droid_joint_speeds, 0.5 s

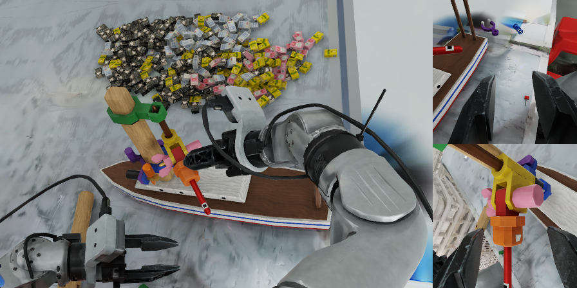R joints -64 -40 67 32 97 37 31, 328 -14 178, 17 84 -52, 48 -53 -70, 54. L joints -2 50 -33 -21 -21 5 -35, 186 14 159, 24 -90 -36, -97 -26 0, 29. Camera 0 -198 717, 53 25 -81, 14 -97 -21

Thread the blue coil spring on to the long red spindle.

[0.65, -0.43, -0.43, -0.88, 0.14, -0.23, -0.89, 0.34, 0.00, 0.00, 0.00, 0.00, 0.00, 0.00, 0.00, 0.64]
